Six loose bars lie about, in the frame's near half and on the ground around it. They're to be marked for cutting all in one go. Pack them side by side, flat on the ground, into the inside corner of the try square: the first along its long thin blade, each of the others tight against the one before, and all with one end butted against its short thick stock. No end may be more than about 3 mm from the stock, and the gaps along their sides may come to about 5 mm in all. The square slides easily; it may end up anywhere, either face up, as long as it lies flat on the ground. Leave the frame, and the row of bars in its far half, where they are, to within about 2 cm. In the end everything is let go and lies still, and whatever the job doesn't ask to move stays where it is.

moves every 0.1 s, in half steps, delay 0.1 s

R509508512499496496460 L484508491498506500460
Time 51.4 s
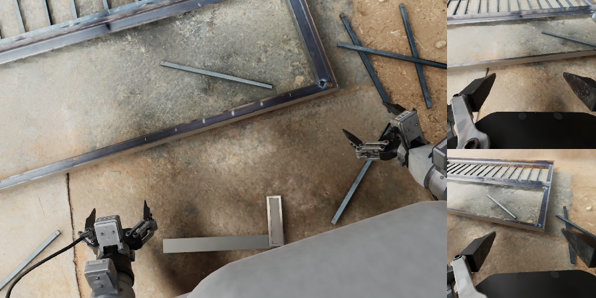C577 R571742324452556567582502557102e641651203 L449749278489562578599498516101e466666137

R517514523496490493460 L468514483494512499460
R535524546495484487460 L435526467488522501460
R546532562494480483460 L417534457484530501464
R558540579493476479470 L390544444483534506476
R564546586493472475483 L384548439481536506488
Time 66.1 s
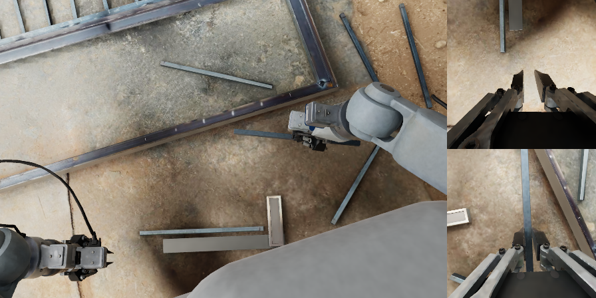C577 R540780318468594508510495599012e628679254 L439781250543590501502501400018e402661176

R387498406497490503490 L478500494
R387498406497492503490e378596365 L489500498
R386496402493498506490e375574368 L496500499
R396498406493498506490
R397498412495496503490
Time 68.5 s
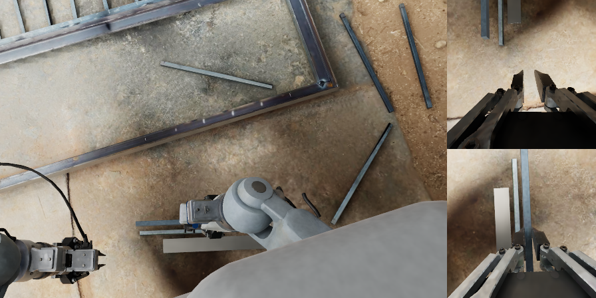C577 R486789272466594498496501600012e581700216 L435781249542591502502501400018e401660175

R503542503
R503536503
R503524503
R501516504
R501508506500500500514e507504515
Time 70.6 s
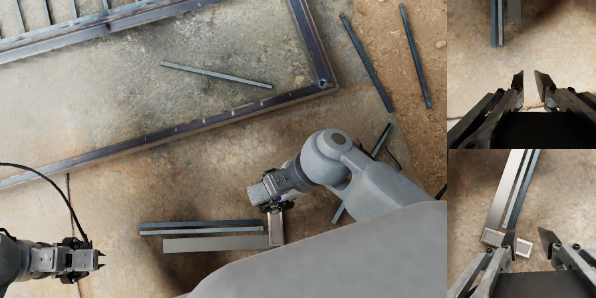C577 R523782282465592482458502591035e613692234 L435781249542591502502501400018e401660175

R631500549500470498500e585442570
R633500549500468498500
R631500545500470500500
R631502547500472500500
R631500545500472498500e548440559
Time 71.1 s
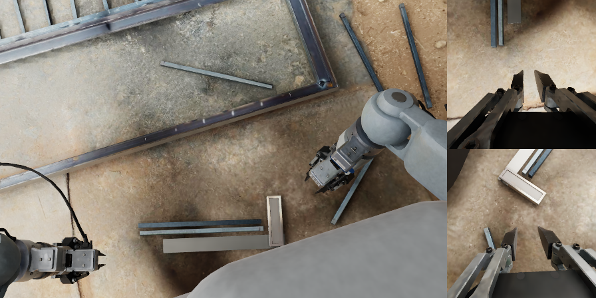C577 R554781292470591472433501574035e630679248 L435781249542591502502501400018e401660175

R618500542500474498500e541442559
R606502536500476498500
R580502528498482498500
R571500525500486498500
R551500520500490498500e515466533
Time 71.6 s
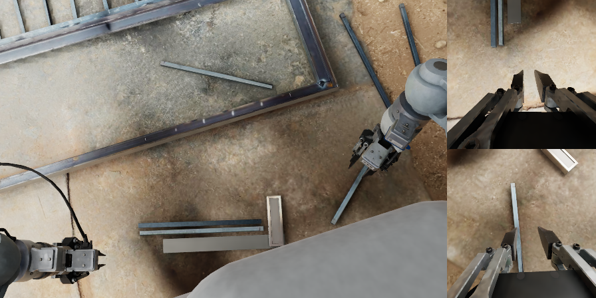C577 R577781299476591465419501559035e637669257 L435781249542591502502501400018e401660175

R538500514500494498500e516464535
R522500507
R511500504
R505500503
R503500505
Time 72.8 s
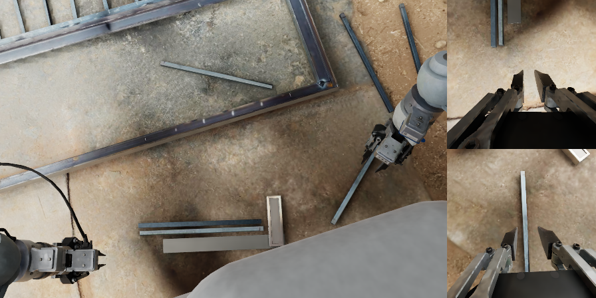C577 R585782302479591464416502554035e639665263 L435781249542591502502501400018e401660175

R504548499e485514514
R502552498e483514516
R506550499
R502542498
R502534500
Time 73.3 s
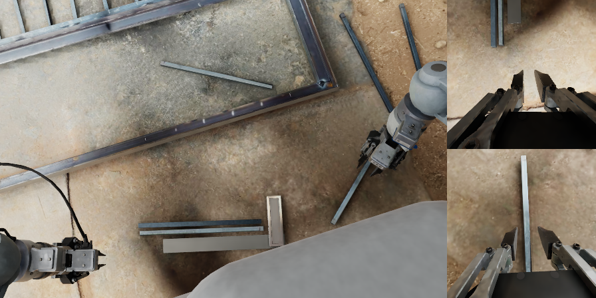C577 R586792302479591464416501554035e635669265 L435781249542591502502501400018e401660175

R502524502
R500516502e497496515
R500508502500502500465e501492514
R504502501500500498465
R504502501500500500477
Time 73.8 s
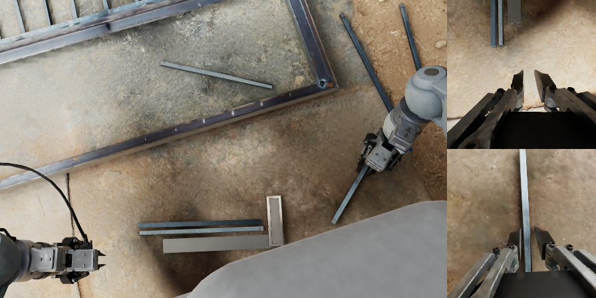C577 R585798302478591464416501554017e633671267 L435781249542591502502501400018e401660175

R500500502500500500490
R502500502500500500490
R502500502500500500490
R500482502
R500462500
R472442496502510500490
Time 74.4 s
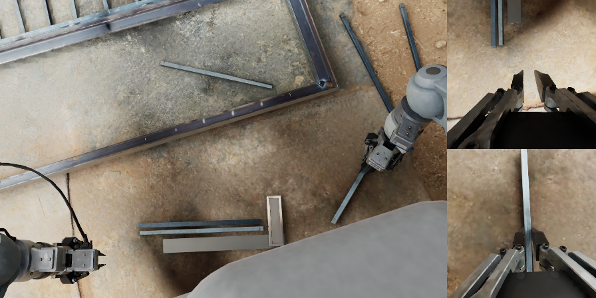C577 R586796302478590463416502554011e634670267 L435781249542591502502501400018e401660175

R444434488502518500490
R403446476500522502490
R381462469500528502490e505500487
R370476465501530504490e494516483
R369484461501528504490
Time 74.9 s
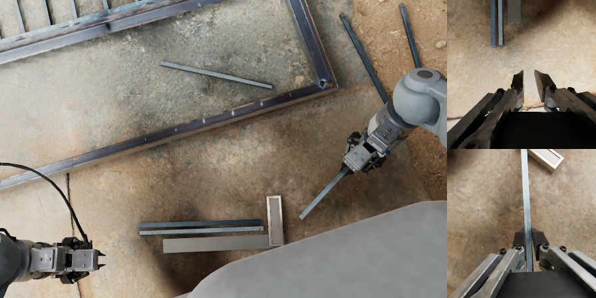C577 R567784298472591470430502572011e638666263 L435781249542591502502501400018e401660175

R367490462499528504490
R368490465499530504490
R370492469500530502490
R370490465500530502490
R367490463501530504490
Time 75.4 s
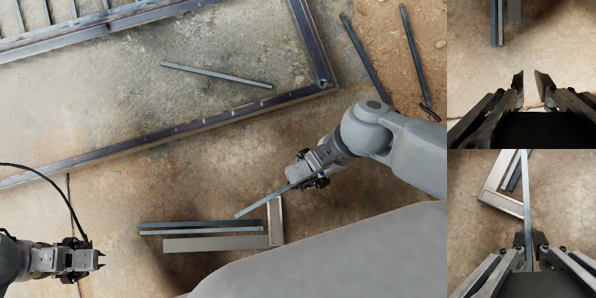C577 R535783291465592480454502589011e630677257 L435781249542591502502501400018e401660175

R369492461499530504490
R373492462498530502490
R375492464498530502490
R388492467499526504490e417554436
R401494470500522502490e415548430
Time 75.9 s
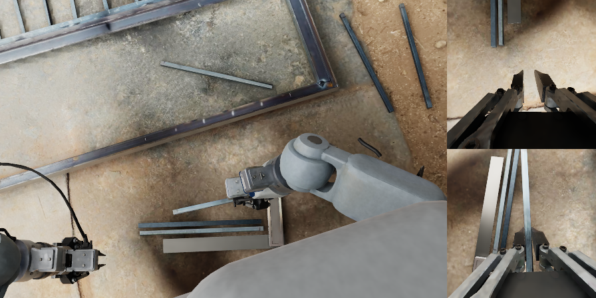C577 R507783284461591490479502598011e615691249 L435781249542591502502501400018e401660175

R423496476498520500490
R437496481498518502490
R459498491498514502490
R470500486496510501490
R489502498e470504468
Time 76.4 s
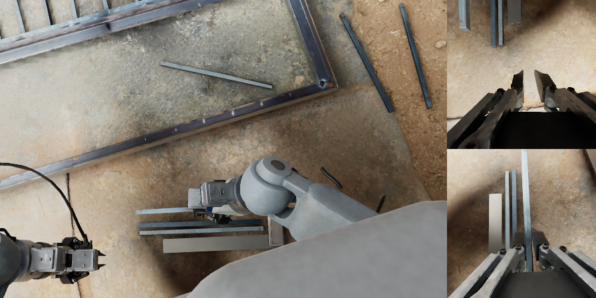C577 R487781279458591496494501600011e595700232 L435781249542591502502501400018e401660175

R495498495
hold
hold
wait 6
R498510500
R498518500
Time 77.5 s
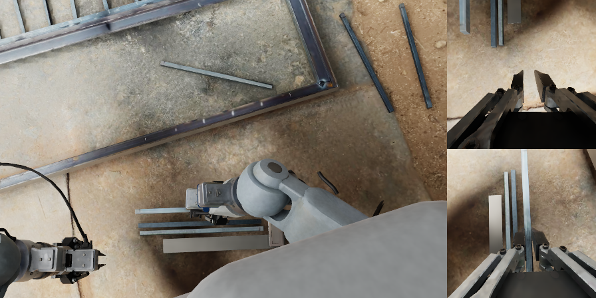C577 R486782279458591497496502600011e591700228 L435781249542591502502501400018e401660175

R502536498
R501548496e479502480
R503552493e478502482
R503552493
R506544499
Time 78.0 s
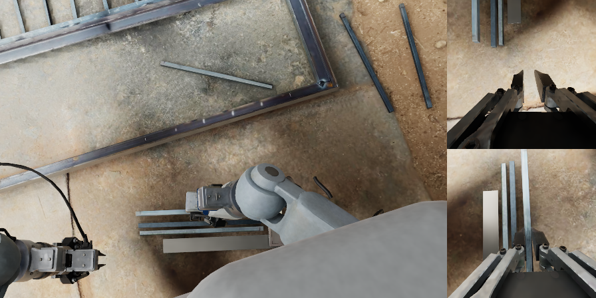C577 R485789278458591497496501600011e588701226 L435781249542591502502501400018e401660175

R504536499
R500524502
R498518502
R498510502500500500514
R499504504500500500507
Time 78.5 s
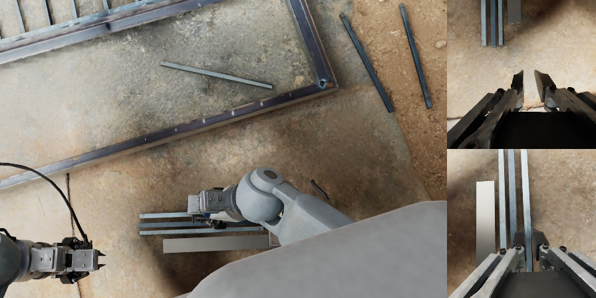C577 R486797277458591497496502600012e586701226 L435781249542591502502501400018e401660175

R501504504500500500505
R502504502
R502504502
R502504502
R502484502
R502464502
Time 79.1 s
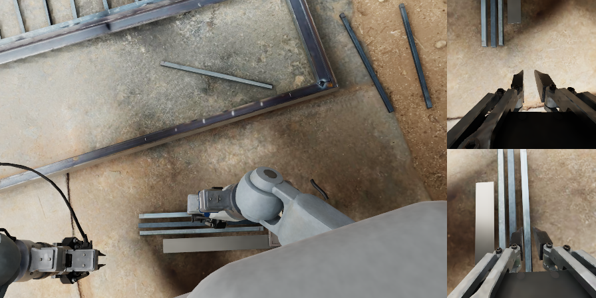C577 R485797278458591497496502600018e586701226 L435781249542591502502501400018e401660175

R502432520502502500500
R505414532502506500500
R504422577502508502518
R506438613502510502518
R517466642504512499512
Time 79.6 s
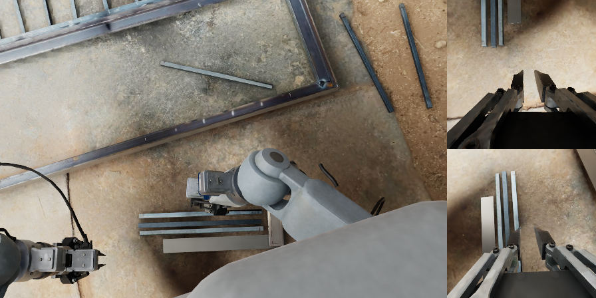C577 R486782283458591497499503600023e589701229 L435781249542591502502501400018e401660175

R514486640502512500500
R519504641500512498500e460506572
R518510639500512498500e457504573
R516510638500514498500
R518512637500512498500
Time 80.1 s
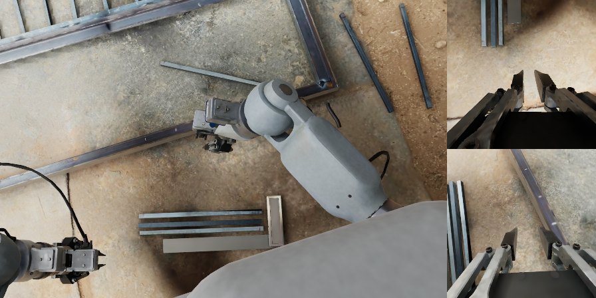C577 R490778321458591503510502599035e581703250 L435781249542591502502501400018e401660175

R517510635500512500500
R519512633500512498500
R516512619500512498500
R513508608500510498500
R512508585500508498500e485472571
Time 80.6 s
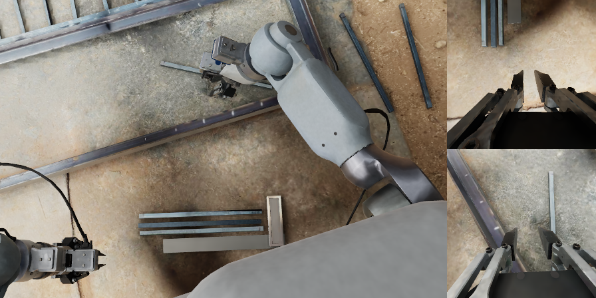C577 R493779353458591507519501598035e572699270 L435781249542591502502501400018e401660175

R512506573500508500500e491472561
R513510550
R510508535
R506506517
R504502507
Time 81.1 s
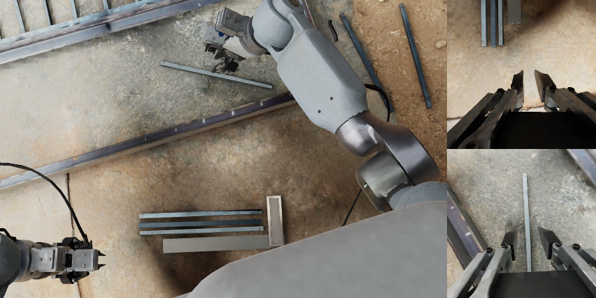C577 R495780367458591509523501597035e569694281 L435781249542591502502501400018e401660175

hold
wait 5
R500510500
R502520500
R502538498
R502550498
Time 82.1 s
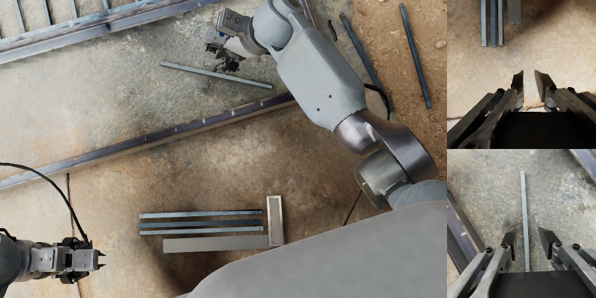C577 R495783368459591509523501597035e568694282 L435781249542591502502501400018e401660175

R503554495
R503552495e494488520
R501544496e499486523
R507540496
R507528496
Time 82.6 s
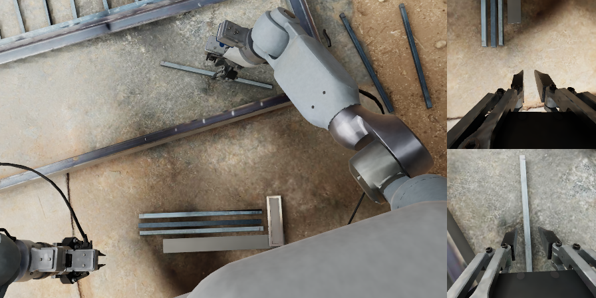C577 R495795368458590509524501597035e566692285 L435781249542591502502501400018e401660175

R502518498
R498508498500500498465
R498502498500500498465
R498502498500498500477
R500500500500498500490
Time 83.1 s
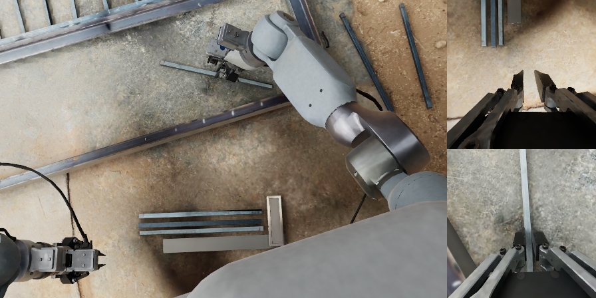C577 R496798368459591509524501597011e564691286 L435781249542591502502501400018e401660175

R500500498500500500490
R500500498500500500490
R500480498
R498460498
R496424499e550504495
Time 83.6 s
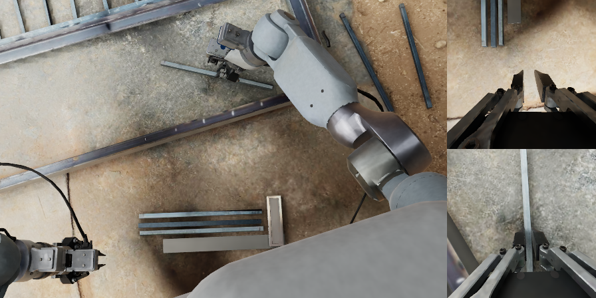C577 R496796367459591508524502597011e566692286 L435781249542591502502501400018e401660175

R493398495502494502490e561502497
R488402455504488499490
R477416413502488502490
R472452373500484502490
R475476366502484502490
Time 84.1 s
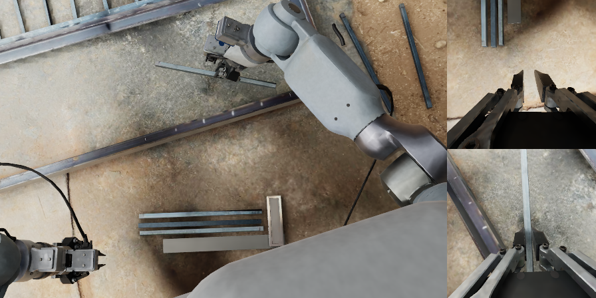C577 R495777359459591506521502598011e579694281 L435781249542591502502501400018e401660175

R478490360500486502490
R477494358500486502490
R476494360499488504490
R476492360499490504490
R480498363500490502490e498514390
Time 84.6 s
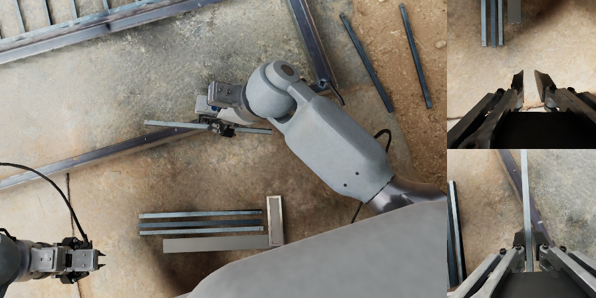C577 R491775322459591502508501600011e586701256 L435781249542591502502501400018e401660175

R476500362498490502490
R479508378498490502490
R480516390498490502490
R487522413498492502490
R488524427498492502490e494496444
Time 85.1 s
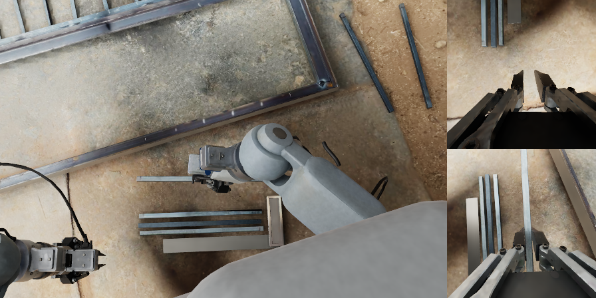C577 R487778293459591499500501600011e587702235 L435781249542591502502501400018e401660175

R491520451e488498455
R492516463
R499508484
R498502490
R497498497
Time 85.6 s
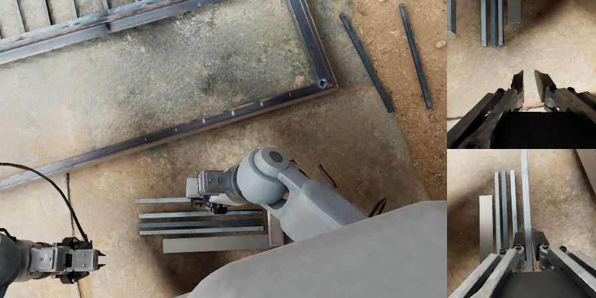C577 R486782284458591497497502600011e587701227 L435781249542591502502501400018e401660175

R497498497
R497498497
R497498497
R497498497
R497498497
R498498498
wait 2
R498508498
R498518498500498500490
R501536496
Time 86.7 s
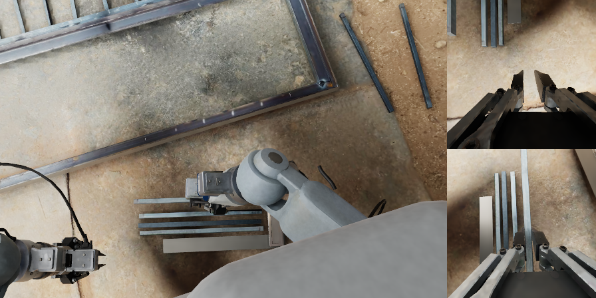C577 R485783284458591497497501600011e586701226 L435781249542591502502501400018e401660175

R503548497
R504550499
R504550501
R504542501
R504536501
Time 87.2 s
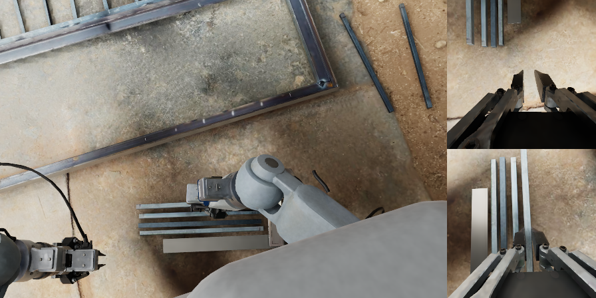C577 R485793283458591497496501600011e584702226 L435781249542591502502501400018e401660175

R503526503e504502518
R503518505e509502521
R505510505502498498514
R504506501502500498507
R502504502500500498505
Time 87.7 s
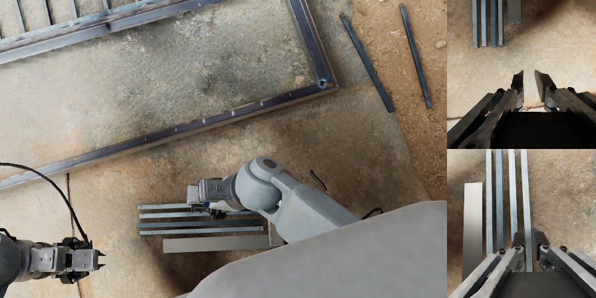C577 R485797283458591497496501600015e584702228 L435781249542591502502501400018e401660175

R504504501
R504502501
R504504499
R504484499
R504464501
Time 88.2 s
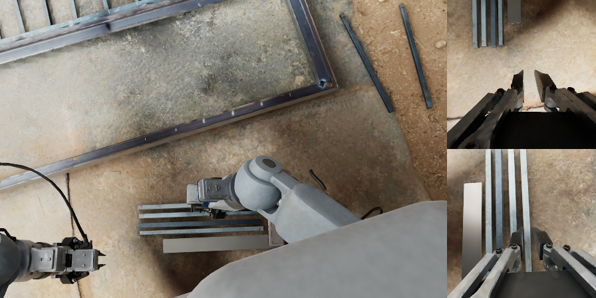C577 R485797283458591497496502600018e584702228 L435781249542591502502501400018e401660175

R515434513502508500500
R527416521502516500500
R555424547500524500518
R581438572500528502518
R603466588502532500512
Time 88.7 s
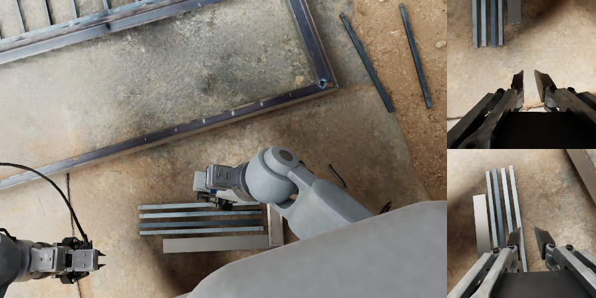C577 R490781287458591500506502600023e589701226 L435781249542591502502501400018e401660175

R605484588502532498500e511492477
R607500585500532498500
R606504590500532498500
R607508589500532498500
R609512589500532498500
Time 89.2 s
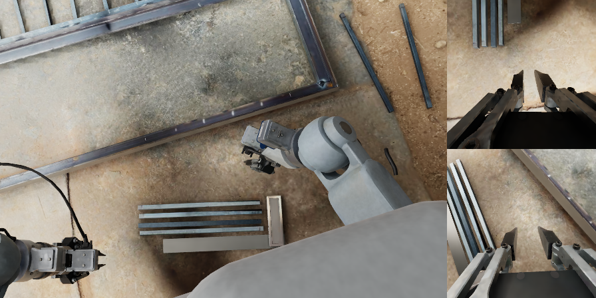C577 R517776311460590514535501594035e594699223 L435781249542591502502501400018e401660175

R610510591500532498500
R610510593500532498500e488508521
R610510593500532498500e486510528
R607508589500534500500
R607508589500534498500
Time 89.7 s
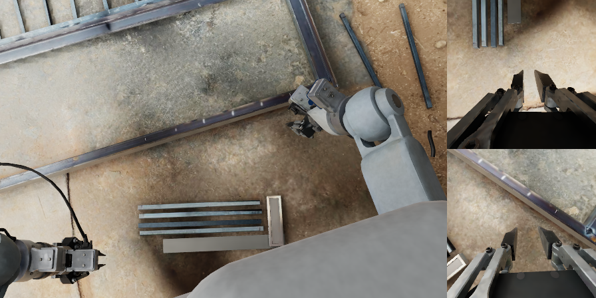C577 R543778334465591524559501581035e592700228 L435781249542591502502501400018e401660175

R607508589498532498500
R603508588498532500500
R607508589500534500500
R600508585498532500500
R600508585498532500500
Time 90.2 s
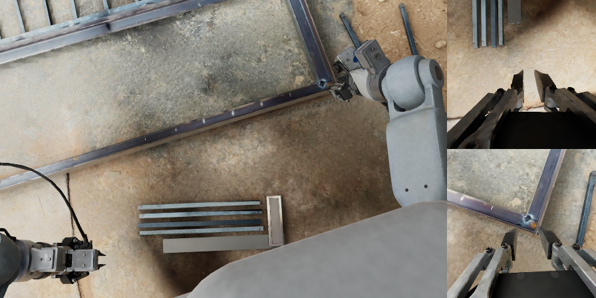C577 R569779356474591533579501561035e587702240 L435781249542591502502501400018e401660175

R588506577498530502500
R580506566498526502500
R565506553500520502500
R557504547500518500500
R539504530498514500500
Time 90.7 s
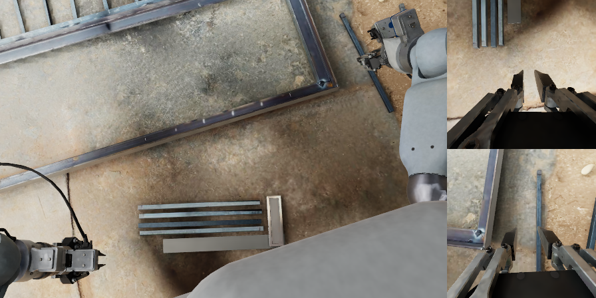C577 R589780373481591538590501543035e583702255 L435781249542591502502501400018e401660175

R529502522498510500500
R517504511
R507504503
R506502501
R506502501
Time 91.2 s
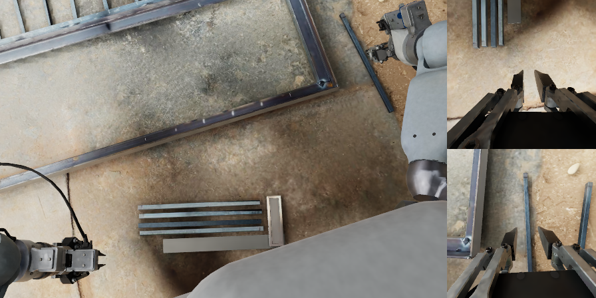C577 R593781377483591538592501538035e581701260 L435781249542591502502501400018e401660175

R506502499
R504502499
R504502499
R506502499
R506500499
R504502499
R502502500
hold
R504510499
R504520499
R502538498
R502548498
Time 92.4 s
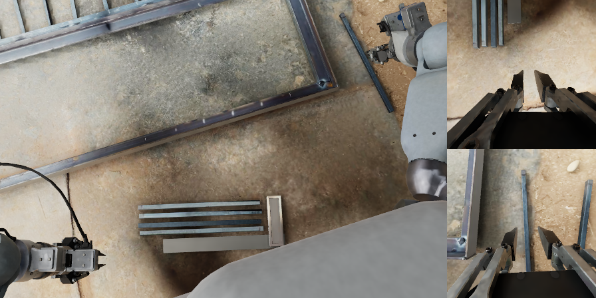C577 R594782377483591538593501538035e581701261 L435781249542591502502501400018e401660175

R499554496
R499554496
R497544497
R497538497
R498526500
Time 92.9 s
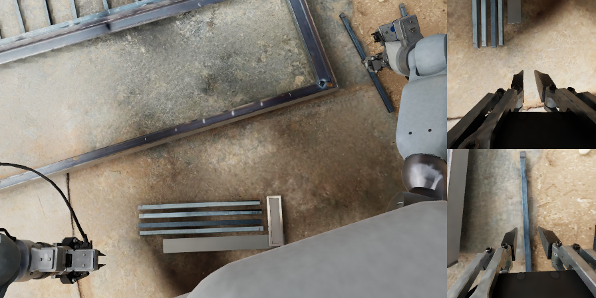C577 R594795377484591538593501538035e580700264 L435781249542591502502501400018e401660175

R500518498
R500508500500500500465
R502502502500500500465
R502500502500500500477
R500500500500500500490
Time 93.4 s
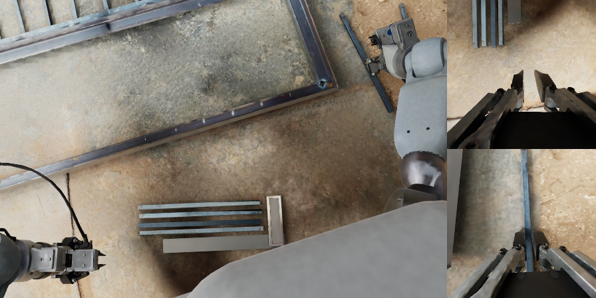C577 R594798377483591538593501538011e580700265 L435781249542591502502501400018e401660175

R500500500500500500490
R500500500500500500490
R502480500
R502460500
R499422504502496500490
R495396503502490500490
R467398479504478499490
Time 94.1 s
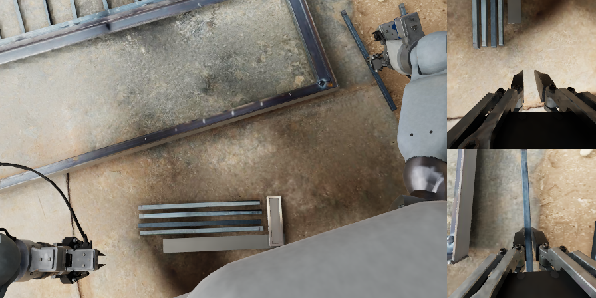C577 R593791375482591537592503538011e581701262 L435781249542591502502501400018e401660175

R436414452503470497490
R408454426502468498490e494512426
R399476422502468500490e484512426
R392490417500468502490
R396494418502468500490
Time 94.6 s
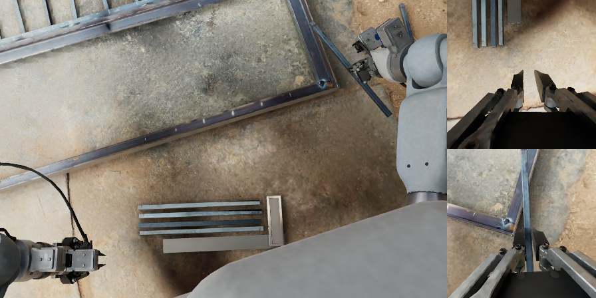C577 R574775360473591532579502561011e583703246 L435781249542591502502501400018e401660175

R394496417502468500490
R391498413500468500490
R393496413500468500490e519492447
R391496413500468502490e527490453
R395498412500466500490
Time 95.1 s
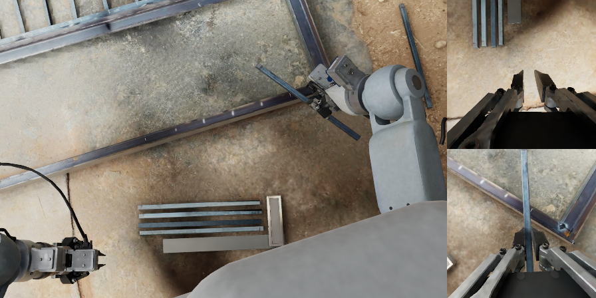C577 R547774339465591524560502580011e583702231 L435781249542591502502501400018e401660175

R393498413500466500490
R391496413500468500490
R389496412500468502490e514494481
R389494412500466502490e516494490
R395498412500466500490
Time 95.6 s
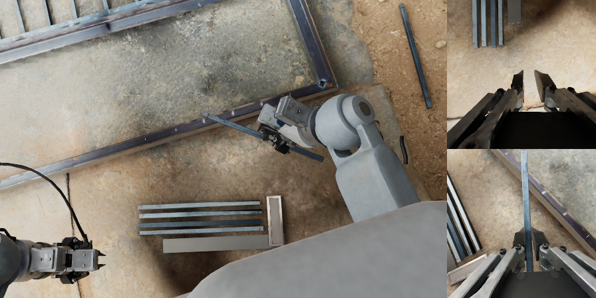C577 R523774320461591514537502593011e586701224 L435781249542591502502501400018e401660175

R391500413500468502490
R391502411500468502490
R402512419498470502490e490504510
R415520429498474500490e490506519
R436526451500480500490
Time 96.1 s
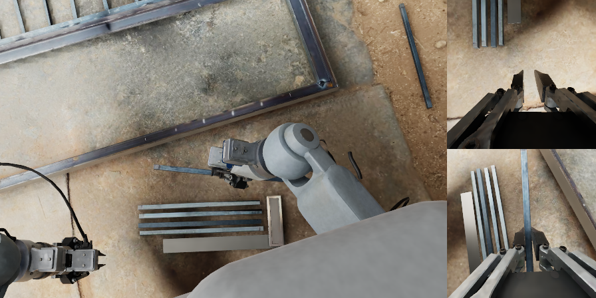C577 R496776297458591502508501600011e584701223 L435781249542591502502501400018e401660175

R448528458500482500490
R463524471500488500490
R473518479500492500490
R486508491e503502512
R493502497e506502511
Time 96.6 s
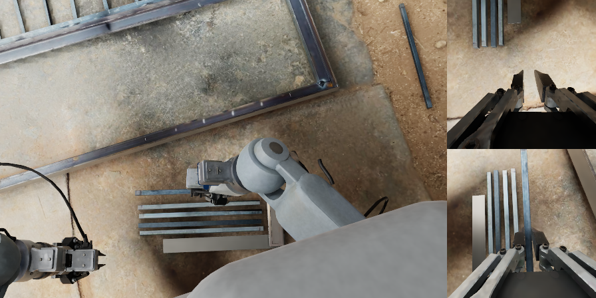C577 R486782289458591497497501600011e581702225 L435781249542591502502501400018e401660175

hold
hold
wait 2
R498508498
R500518498
R502534498
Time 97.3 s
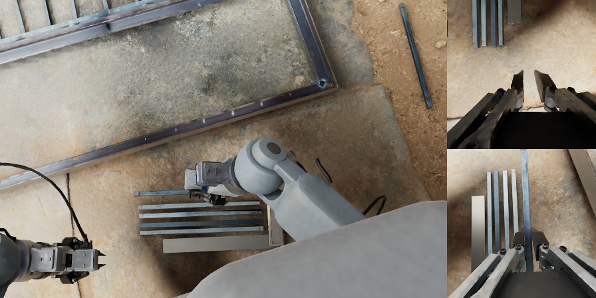C577 R485783289459591498496501600011e581702227 L435781249542591502502501400018e401660175

R500544498
R502548498e504502518
R502546498e509502523
R504540499
R502534498
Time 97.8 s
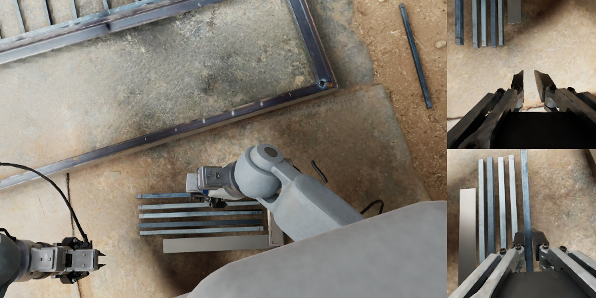C577 R485793289458591498497501600011e582702229 L435781249542591502502501400018e401660175

R498522498
R498516498e508500519
R498508502498500502514e510500518
R502504502500498500507
R502502500500498500505
